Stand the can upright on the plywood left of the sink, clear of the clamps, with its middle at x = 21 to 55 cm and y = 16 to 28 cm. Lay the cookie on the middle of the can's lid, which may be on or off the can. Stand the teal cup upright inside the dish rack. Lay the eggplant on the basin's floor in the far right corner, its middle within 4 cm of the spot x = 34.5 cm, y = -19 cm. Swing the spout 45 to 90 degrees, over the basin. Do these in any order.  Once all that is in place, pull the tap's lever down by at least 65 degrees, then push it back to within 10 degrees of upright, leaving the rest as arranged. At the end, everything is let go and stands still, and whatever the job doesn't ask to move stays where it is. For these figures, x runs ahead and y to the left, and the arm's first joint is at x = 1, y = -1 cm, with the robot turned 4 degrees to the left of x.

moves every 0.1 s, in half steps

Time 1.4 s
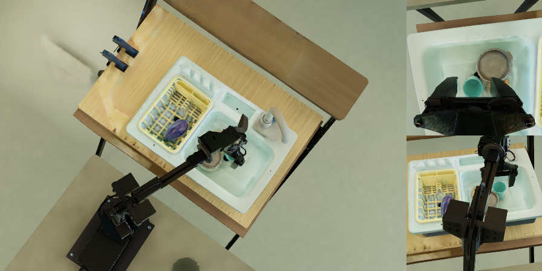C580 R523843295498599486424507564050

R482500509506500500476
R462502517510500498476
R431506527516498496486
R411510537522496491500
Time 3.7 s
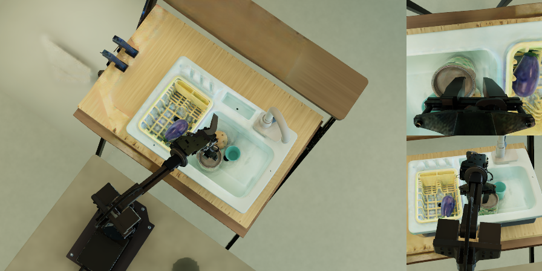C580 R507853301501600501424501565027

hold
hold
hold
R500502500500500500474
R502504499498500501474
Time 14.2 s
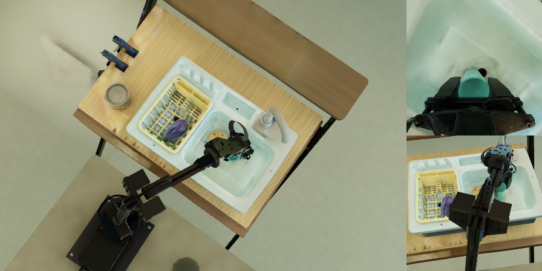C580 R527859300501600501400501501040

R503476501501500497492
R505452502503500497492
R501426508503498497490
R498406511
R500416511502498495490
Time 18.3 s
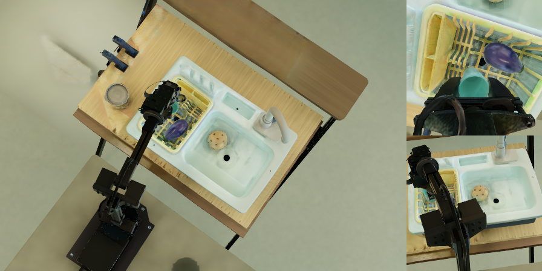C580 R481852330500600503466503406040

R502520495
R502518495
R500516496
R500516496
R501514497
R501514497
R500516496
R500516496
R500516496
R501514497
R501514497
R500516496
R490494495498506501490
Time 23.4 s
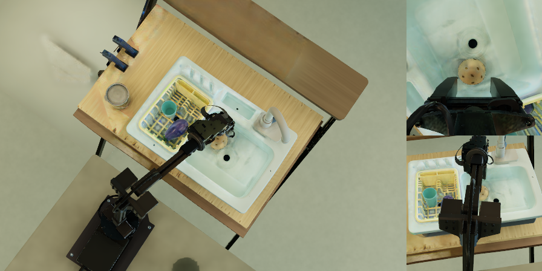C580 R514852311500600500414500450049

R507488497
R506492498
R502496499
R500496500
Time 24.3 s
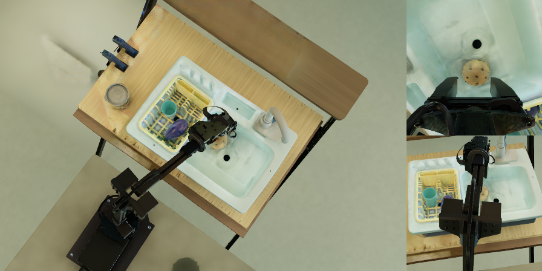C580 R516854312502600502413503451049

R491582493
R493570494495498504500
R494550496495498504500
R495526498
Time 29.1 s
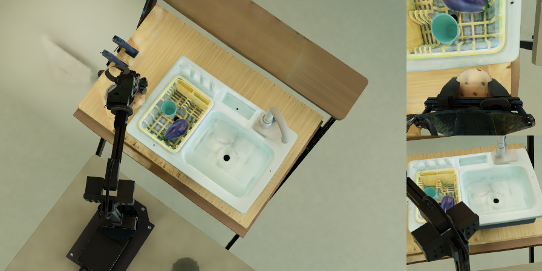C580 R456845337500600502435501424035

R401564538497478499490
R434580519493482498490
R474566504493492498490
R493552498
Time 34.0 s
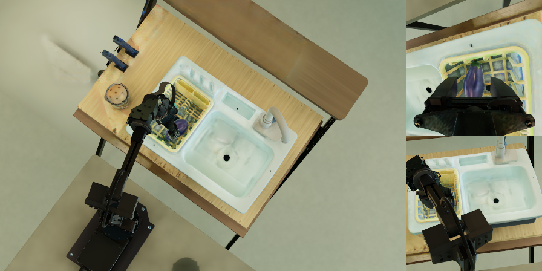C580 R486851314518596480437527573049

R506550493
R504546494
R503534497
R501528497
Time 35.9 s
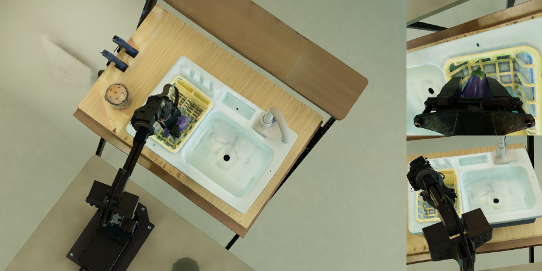C580 R488850313518596478437528572035

R527452492504506500500
R517474493
R506486500
R501490502
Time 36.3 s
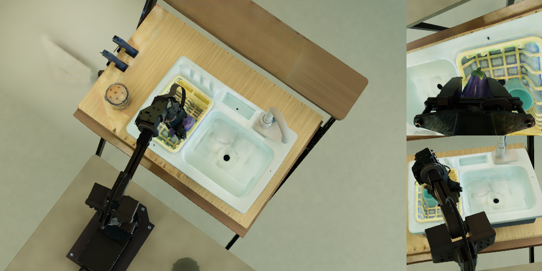C580 R491846311518596478439528574035

R499490503
R499492503
R498492501
R498494501
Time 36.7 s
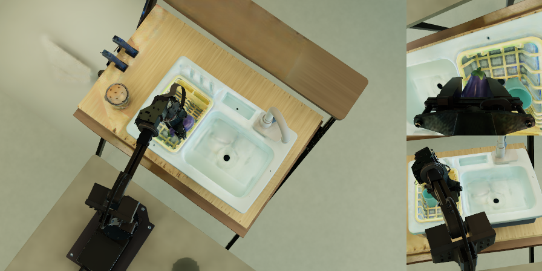C580 R491846312517596478438528574035

R498496501
hold
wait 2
R507496497
R515492494500502500500
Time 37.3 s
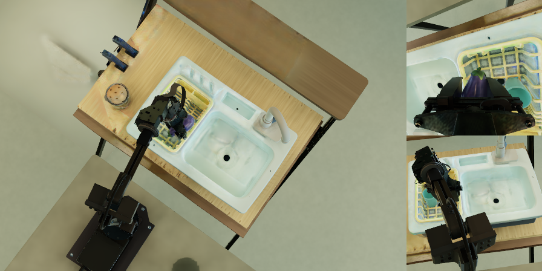C580 R492845311517596479438527573035

R553496482499508498500
R588504472499512498500
R623508457497522499500
R640508446497526499500
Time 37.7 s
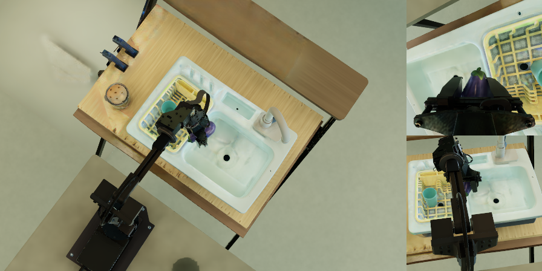C580 R508842306515597479444526578035

R646514439496530501500
R643518438497530503500
R620548449499524503500
R598576460498518501500
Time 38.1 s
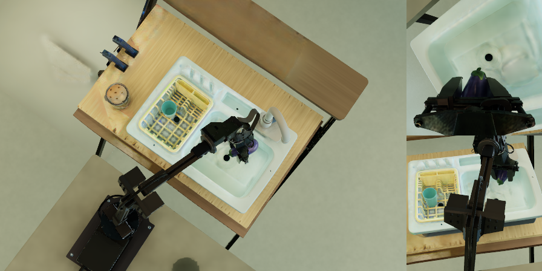C580 R533846296512596477457526587035

R549598472494510502500
R516608481493506503500
R498582490495502504500
R495560493495500504500
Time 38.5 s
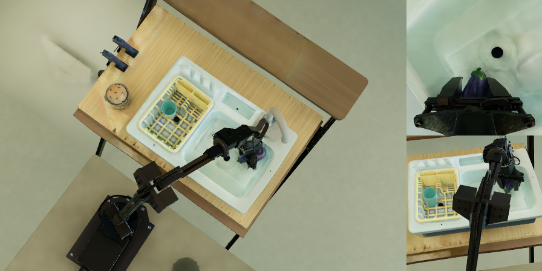C580 R538861294511596476459527587035

R499530496
R499518496
R499514496
R499512496
R499512496
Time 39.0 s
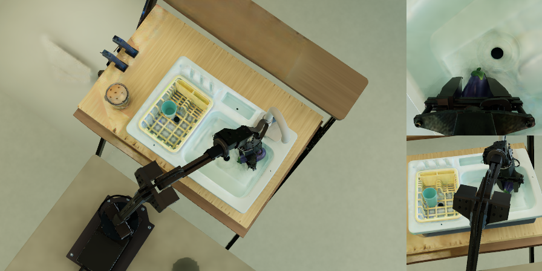C580 R538862294511596476459527587035

R499512496
R499510498
R500504500
hold
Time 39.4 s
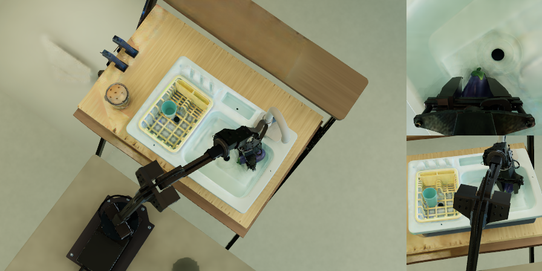C580 R538864294511596475459528587035

hold
hold
R499500498500500500515
R500500500500500500515
R501476502502500499510
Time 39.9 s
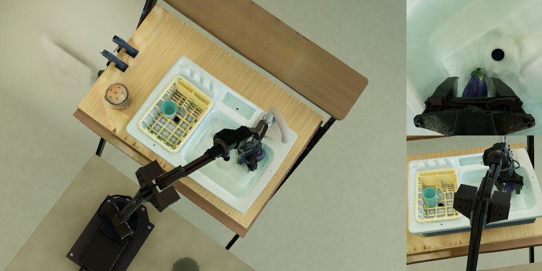C580 R538864293511596475459528587048

R502450506504500499500
R502416506506500500500
R504390505506502500500
R518390497530530505500
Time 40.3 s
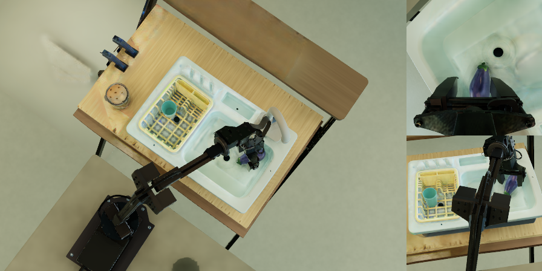C580 R538851294507597477462524589049

R530408488552558512500
R543422473565570507500
R549428466569574497500
R546442465569574490500
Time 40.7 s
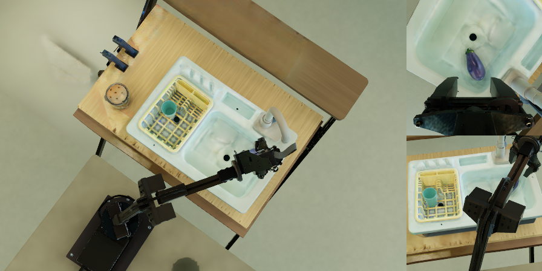C580 R545838290501598521507479598049

R544450464567574485500
R543454468564572477500
R546460474560570472500
R550464513544552474500
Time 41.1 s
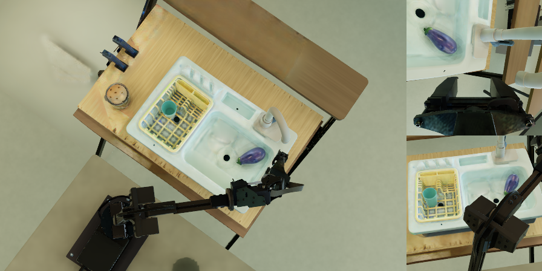C580 R554831285535578551542438566049

R553472548531534479500
R540488558515512490500
R520500552503498497500
R510502532
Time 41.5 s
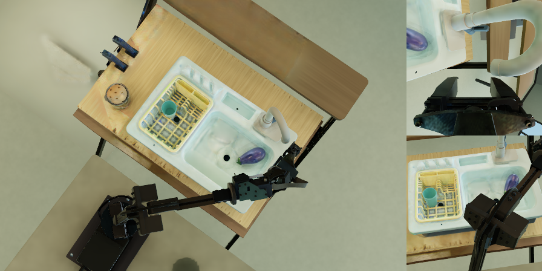C580 R561829290546571554545429555049

R502498516
R500496506
R500494506
R500494506
R500494506
R500494506
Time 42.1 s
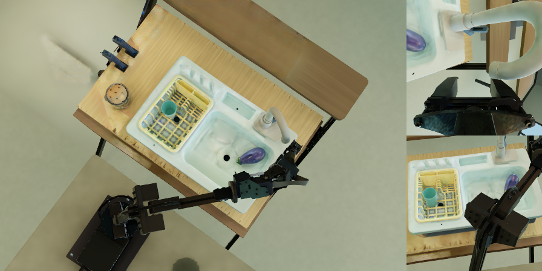C580 R561828291546571554544429555049

R500498504
hold
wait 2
R485498506
R471496509500502500500
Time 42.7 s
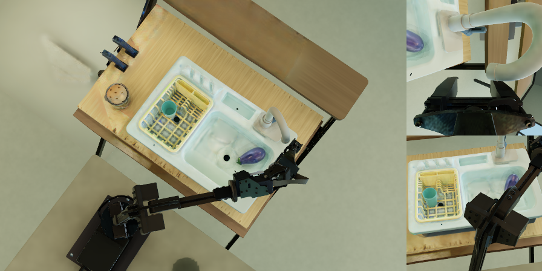C580 R561828292547570554544429554049

R453494501502506499500
R441492491503506501500
R428492496501504502500
R426492503497504499500
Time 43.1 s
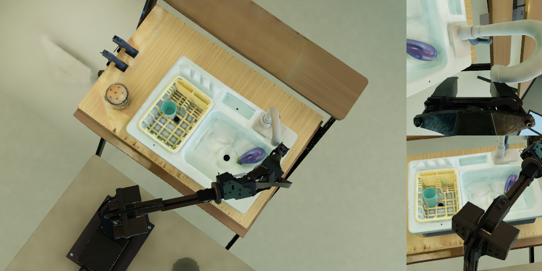C580 R551829290550570550548429551049

R426492518499502496500
R427492528501502497500
R440494532500500500500
R450496530500500500500
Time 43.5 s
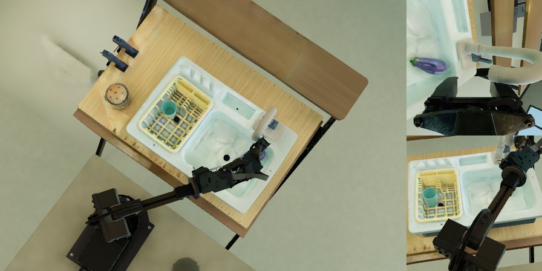C580 R540828294553570548550429549049

R469498521
R483498511
R493500503
R492500501
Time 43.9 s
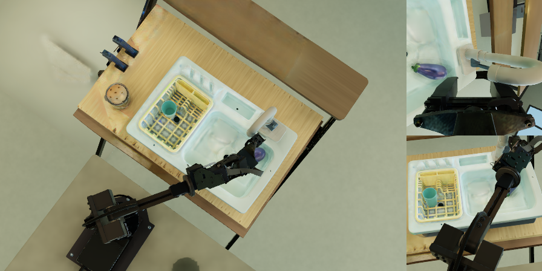C580 R538828295553570548550428549049

R493500503
R494500502
R494500500
R496500500
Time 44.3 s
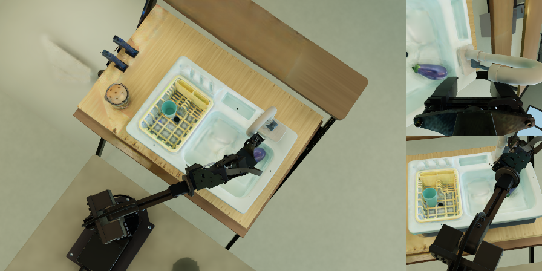C580 R538828296553570549549428549049

hold
hold
hold
R516504492500500504473
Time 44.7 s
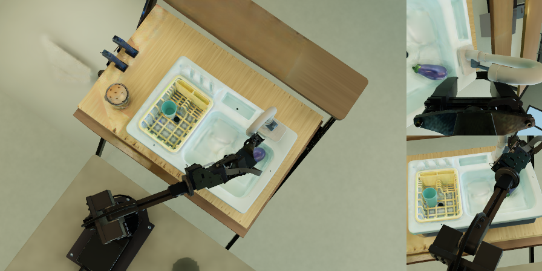C580 R538828296553570549549428549044

R534504482498500507473
R553510509492496524484
R565518539487492539500
R572526558483490545500
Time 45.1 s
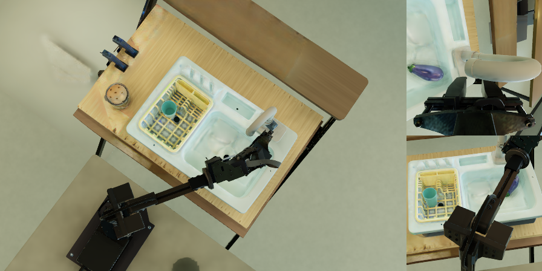C580 R546827300537580547558441556023

R570534563482488548500
R549550554490490534500
R530566538495494521500
R511554517497496510500
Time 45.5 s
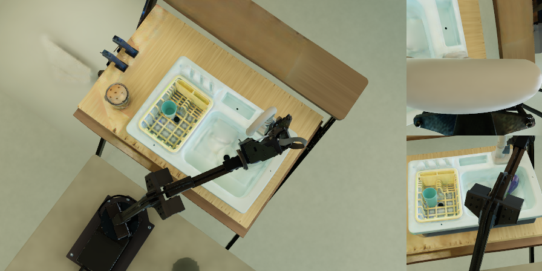C580 R553835309517589543564457563023

R502538506500498500500
R500518500
R501508497
R504500499
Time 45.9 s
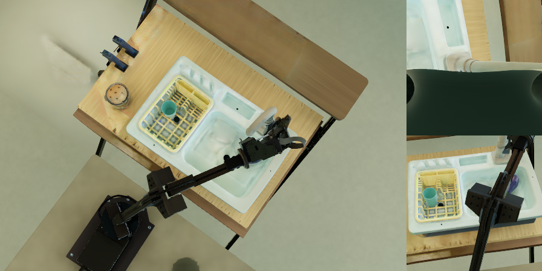C580 R553839309516589542565458564023

R506500498
R504500499
hold
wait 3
R499502487506504493500
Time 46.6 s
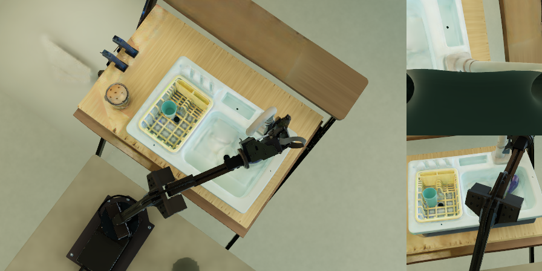C580 R553839310517588544564456563023

R498506473509506490500
R485508472514504486500
R479506474518504480500
R477514475518504480500
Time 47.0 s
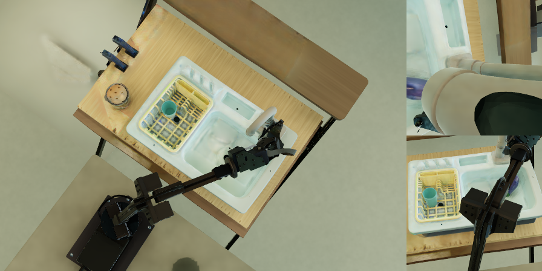C580 R550841308528580554557441557023

R476520477517502483500
R482526481517502483500
R486528482517504483500
R492536486513504489500
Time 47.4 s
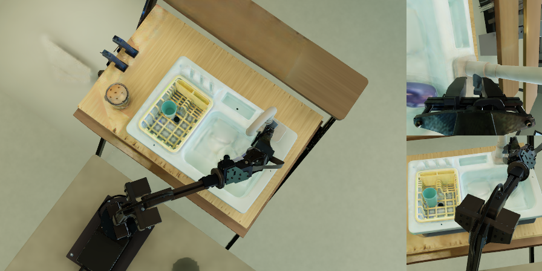C580 R548845306539566564547426548023

R495544487510502494500
R496534491
R499516492
R500512494
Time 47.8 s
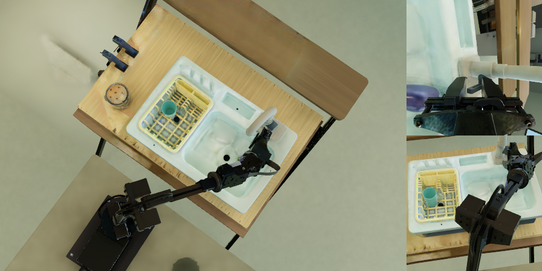C580 R547847306542562567544422545023

R502510493
R502510493
R502510493
R500510494
R499506496
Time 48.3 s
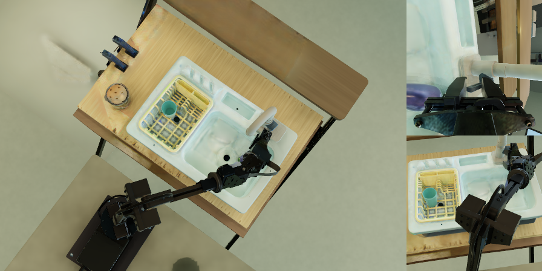C580 R547848305542562566545422545023

R499506498
hold
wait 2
R499486509494498507500
R499472515488496513500
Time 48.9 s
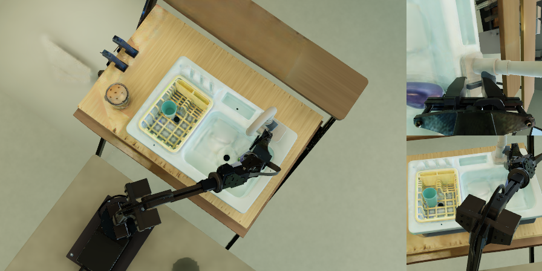C580 R547848304540566563549426546023

R505464517482496515500
R508460520479496519500
R518458523479496519500
R525458527481498516500
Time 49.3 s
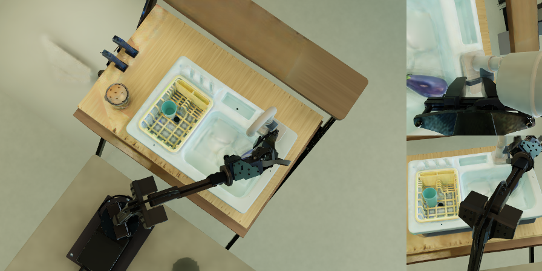C580 R549843304525582551562446557023

R528466534484498513500
R523478536484496515500
R519490531486496514500
R515494528489496511500
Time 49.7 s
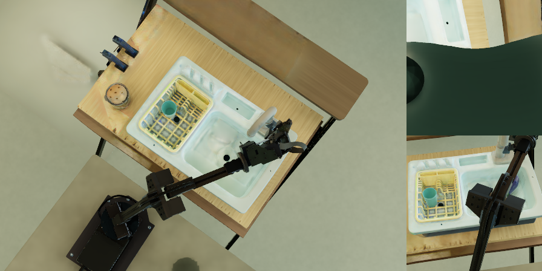C580 R554840307517589542566458562023

R508498520493498505500
R502496516
R497494514
R496488512
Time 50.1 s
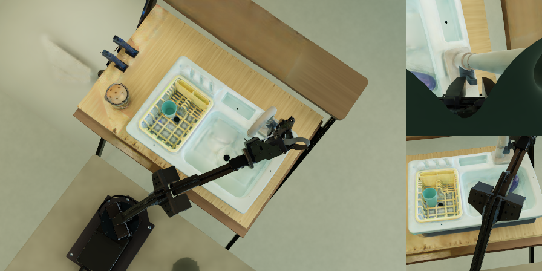C580 R555841308515590540567461563023

R496488512
R496488512
R497490510
R498492505
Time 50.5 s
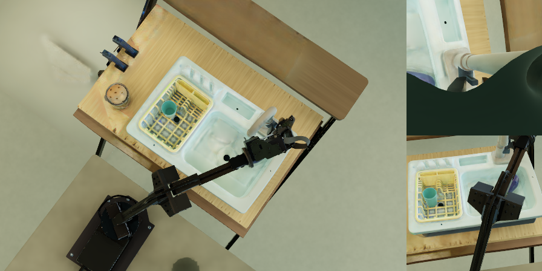C580 R555840309515590540567461563023

R498494505
R498496505
R499496503
R497498503
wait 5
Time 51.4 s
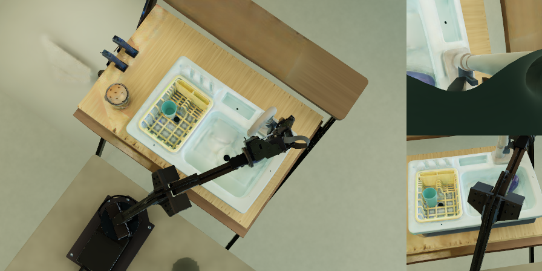C580 R555840309515590540567461563023

R502480489501502497527
R507462478503504497527
R500452468504504494516
R493442460506504489500
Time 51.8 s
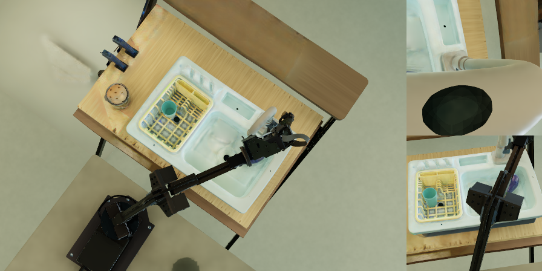C580 R554834309517589542565458563049

R477452436510504481500
R470468407510508475500
R478478410507512478500
R486478430504510483500
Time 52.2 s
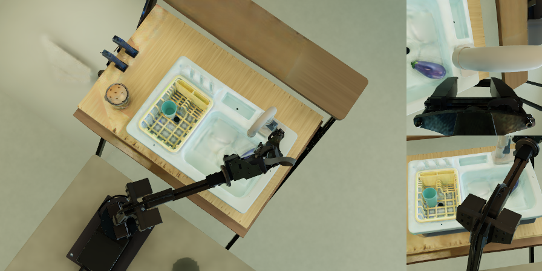C580 R548828298529584546560446560049

R496490461501506491500
R501498476
R506500483
R506502483
R506504483
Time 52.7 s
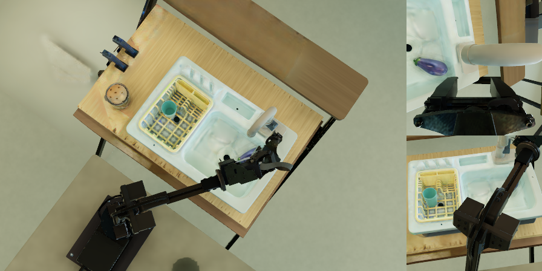C580 R547827296531583546559445559049

R506504483
R504500488
R502500493
hold
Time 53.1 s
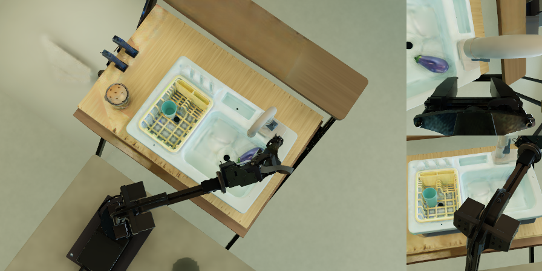C580 R548827294532583546560445558049

hold
hold
hold
hold
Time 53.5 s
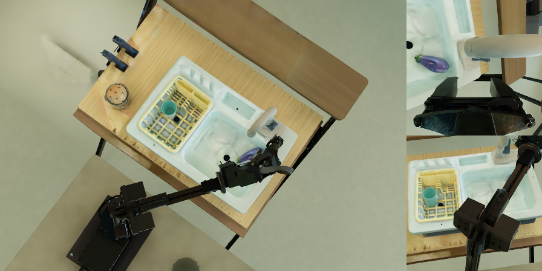C580 R548828294532583545560445558049

hold
hold
hold
hold
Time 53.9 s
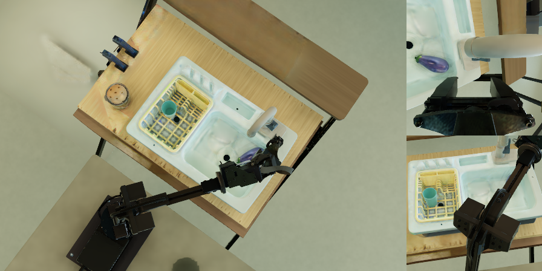C580 R548828294532583545560445558049

hold
hold
hold
hold
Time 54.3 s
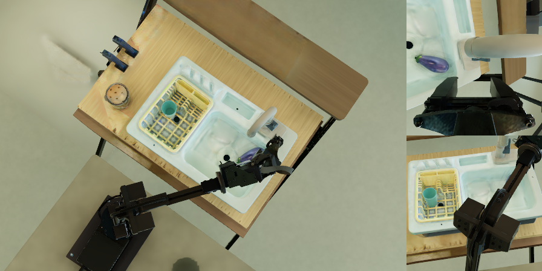C580 R548828294532583545560445558049

done
